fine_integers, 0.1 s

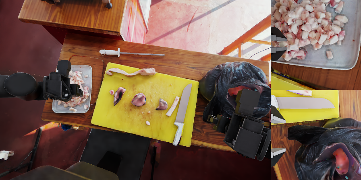R 323 -407 186, 21 -20 -96, -3 -98 19, 53. L 249 249 52, 0 0 -100, 39 -92 0, 14. Camera 240 -70 734, 18 6 -98, 31 -95 0
32301,-40701,18610,29258,-186,3222,5348,24905,24873,5218,30744,6309,30,1356

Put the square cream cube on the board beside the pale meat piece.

32293,-40696,18609,29269,-183,3220,5426,24378,24728,8069,30729,6220,6,1092
